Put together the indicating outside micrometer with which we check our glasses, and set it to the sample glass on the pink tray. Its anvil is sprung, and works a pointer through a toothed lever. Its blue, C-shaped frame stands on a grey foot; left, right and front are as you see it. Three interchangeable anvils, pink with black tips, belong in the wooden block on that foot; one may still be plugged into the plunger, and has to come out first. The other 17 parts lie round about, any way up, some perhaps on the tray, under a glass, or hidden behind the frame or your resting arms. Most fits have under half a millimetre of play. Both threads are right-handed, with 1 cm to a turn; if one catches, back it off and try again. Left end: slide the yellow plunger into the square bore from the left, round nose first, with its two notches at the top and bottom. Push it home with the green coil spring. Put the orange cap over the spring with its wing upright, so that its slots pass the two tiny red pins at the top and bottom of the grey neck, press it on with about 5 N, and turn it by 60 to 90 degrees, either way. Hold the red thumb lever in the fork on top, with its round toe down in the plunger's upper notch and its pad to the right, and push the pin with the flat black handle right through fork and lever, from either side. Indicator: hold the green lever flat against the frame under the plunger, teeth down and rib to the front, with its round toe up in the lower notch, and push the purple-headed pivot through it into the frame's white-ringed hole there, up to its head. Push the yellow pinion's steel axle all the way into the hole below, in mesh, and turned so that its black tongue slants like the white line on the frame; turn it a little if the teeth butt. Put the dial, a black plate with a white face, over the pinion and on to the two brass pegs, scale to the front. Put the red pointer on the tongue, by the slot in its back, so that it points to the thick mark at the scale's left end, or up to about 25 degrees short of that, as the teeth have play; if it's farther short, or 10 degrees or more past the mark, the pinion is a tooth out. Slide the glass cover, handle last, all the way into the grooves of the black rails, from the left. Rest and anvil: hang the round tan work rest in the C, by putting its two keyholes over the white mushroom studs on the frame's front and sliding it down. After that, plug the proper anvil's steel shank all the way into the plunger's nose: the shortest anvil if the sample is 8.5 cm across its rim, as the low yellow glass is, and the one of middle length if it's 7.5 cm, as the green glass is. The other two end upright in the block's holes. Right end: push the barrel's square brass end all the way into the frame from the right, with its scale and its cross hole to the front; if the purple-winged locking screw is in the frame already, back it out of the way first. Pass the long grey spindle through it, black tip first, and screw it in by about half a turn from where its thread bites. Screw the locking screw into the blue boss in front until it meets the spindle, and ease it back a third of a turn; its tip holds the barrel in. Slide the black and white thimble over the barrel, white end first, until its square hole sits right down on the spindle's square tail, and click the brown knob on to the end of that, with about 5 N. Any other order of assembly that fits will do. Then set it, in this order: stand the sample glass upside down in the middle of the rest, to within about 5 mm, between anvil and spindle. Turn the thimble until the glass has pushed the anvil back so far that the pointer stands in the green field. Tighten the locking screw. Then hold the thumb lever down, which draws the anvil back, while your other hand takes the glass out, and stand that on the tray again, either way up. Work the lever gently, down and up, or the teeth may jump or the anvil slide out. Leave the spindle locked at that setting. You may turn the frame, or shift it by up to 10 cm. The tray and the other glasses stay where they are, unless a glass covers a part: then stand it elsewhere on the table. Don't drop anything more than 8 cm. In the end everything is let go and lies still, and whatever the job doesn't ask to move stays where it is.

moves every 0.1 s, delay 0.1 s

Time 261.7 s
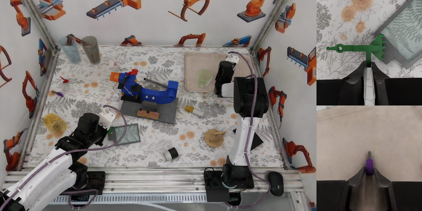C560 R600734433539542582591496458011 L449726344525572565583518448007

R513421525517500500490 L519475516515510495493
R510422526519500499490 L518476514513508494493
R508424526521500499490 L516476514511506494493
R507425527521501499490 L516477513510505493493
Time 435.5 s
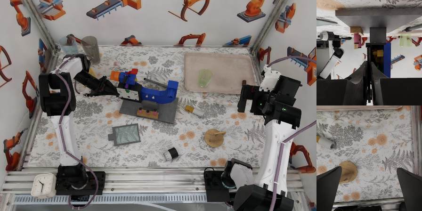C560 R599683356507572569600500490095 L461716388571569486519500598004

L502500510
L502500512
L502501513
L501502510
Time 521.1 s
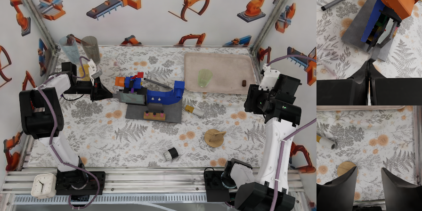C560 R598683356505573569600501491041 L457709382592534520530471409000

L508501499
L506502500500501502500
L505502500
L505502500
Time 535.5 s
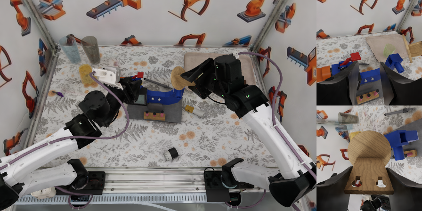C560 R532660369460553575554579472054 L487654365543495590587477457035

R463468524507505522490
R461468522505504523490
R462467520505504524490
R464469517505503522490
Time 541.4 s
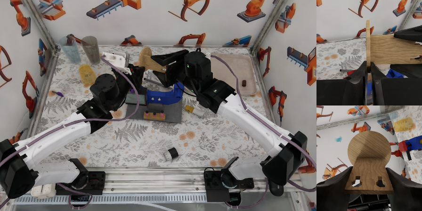C560 R503650378445531577511595470054 L493653377544496590587476457005

hold
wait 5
R500500500500500500514
R500500500500500500513
R500500500500500500512
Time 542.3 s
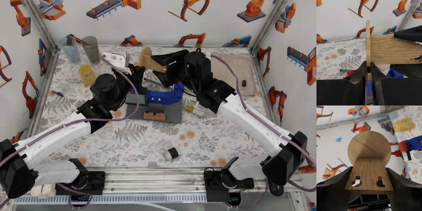C560 R503650378445531577511595470066 L493652378544496590587476457005

L499503500
L499505500
L500505499
L500505499
L500505499
L499505500
L500505499
L500505499
L500505499
L499505500
L500505500
L500504499
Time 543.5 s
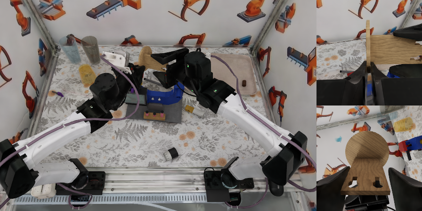C560 R503650378445531577511595470066 L493652378544496590587477457005

L500503499
hold
hold
hold
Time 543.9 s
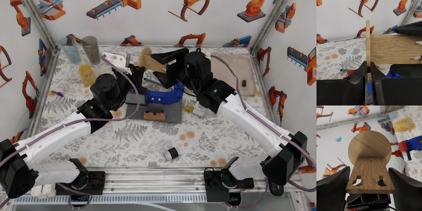C560 R503650378445531577511595470066 L493653378544497590587477457005

hold
R501501498499501500500 L499499501504498506496
R502501496 L497499502508496512496
R503500489498502499500 L499505500511495518496
R504499483498503499500 L504508498512495521496
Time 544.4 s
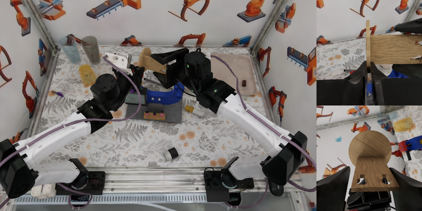C560 R503650378445532577511594469066 L493654378544497590589484456005

R510500473499500495500 L506514497512494524496
R515499465500497492500 L506518497512493527496
R526502465501493486500 L505524498511493529496
R531511465501489481500 L501532500510491534496
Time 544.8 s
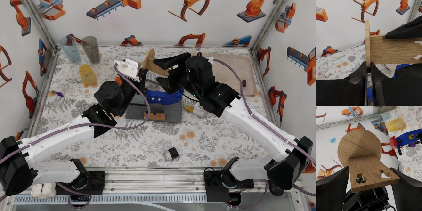C560 R508651371448536577517593468069 L498651373545488588589501455005

R526516471500489481500 L495537504506490534495
R531521477499489479500 L490542507505487537494
R538517485500492481500 L493537502504489532500
R537518490499494482500 L497517498506493523500
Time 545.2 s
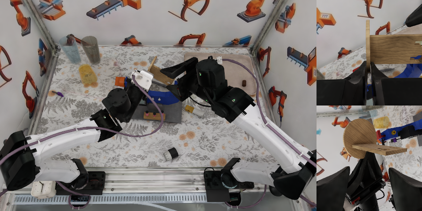C560 R515654365448544573534589471067 L497660373542494591588528461005

R539519489499493481500 L500508495507495519500
R539519487500492480500 L501506495508495518496
R536516488500493482500 L501505496508495515496
R537515487500492482500 L502505496509496515496
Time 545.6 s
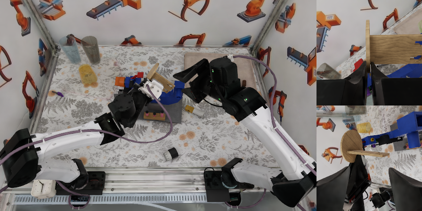C560 R528659364454553572551582472067 L498665371541498591580549465005

R539516488500492481500 L502503497510496515496
R536514489500493483500 L502500497509496512496
R537513488500492482500 L502501497510496513496
R538513488501491481500 L502502498510496514496
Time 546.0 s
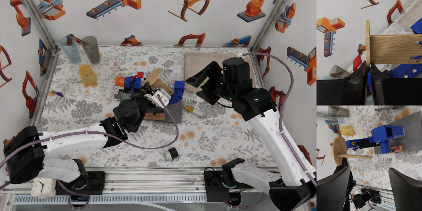C560 R541664363462560570567571476067 L499669369540500592569566470005

R535511489501492483500 L502502499510496512496
R535511489501492482500 L502503499510496513496
R536512488501491481500 L502503499510496513496
R534511490501492483500 L502501499510496511496
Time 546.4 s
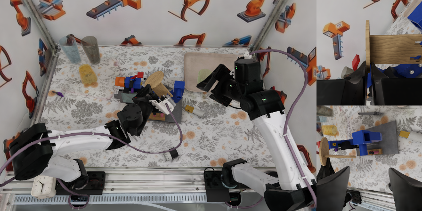C560 R552667362469565569578560479067 L500673369539500592558578475005

R536512490501492482500 L503502500510496512496
R537514490500492481500 L503504501510496513496
R533514490500493483500 L502503501509497512496
R535516490499493482500 L502507502509497514496
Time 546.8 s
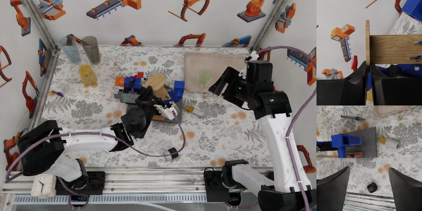C560 R564670361478568570588545483067 L501676369538499592544588482005

R537519490499492481500 L502510502510497515496
R534518491499493483500 L502511502509497514496
R535519491498493483500 L501513501508497514496
R536518491499493483500 L500509501509497514496
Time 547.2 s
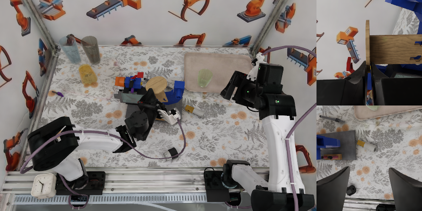C560 R577673361488570571595529487067 L502683370538501592527596488005

R537518492499495483500 L500508501509497513496
R532517492499495485500 L499508500508497511496
R525513494499495487500 L499505499507497509496
R522510496500496490500 L498501499506497506496
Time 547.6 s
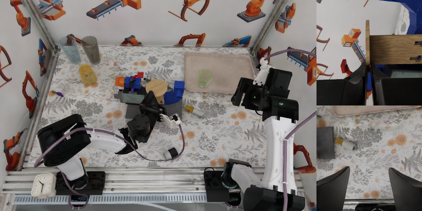C560 R590679358499573568599512489067 L502688370537502593509599495005

R518508498501497492500 L499499499505498504496
R515506499501498494500 L499500499504498503496
R511505500502498495500 L499501499504498502496
R510504500502498496500 L499502499503498502496
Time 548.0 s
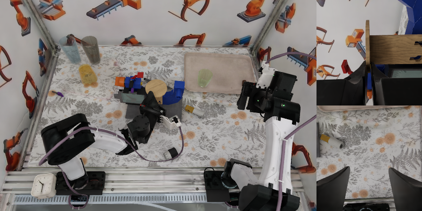C560 R594681357503574567599505489067 L502689371537501593504600497005

R509504500502499496500 L499502499503498501496
R509503500502499497500 L499501499503498501496
R508503501502499497500 L499501499503498501496
R507503501502499497500 L499501499502498500496
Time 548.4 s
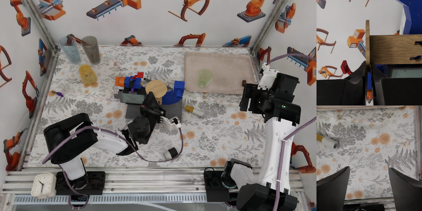C560 R597682356506574568599501490067 L502690371537501593500600499005

R503502501
R502501501 L499499499502498498496
L499499499502498498496
hold
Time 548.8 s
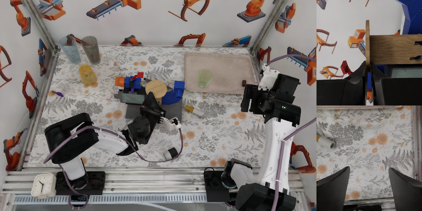C560 R598683356507573568600499491067 L502690371536500593499600500005

hold
hold
hold
hold
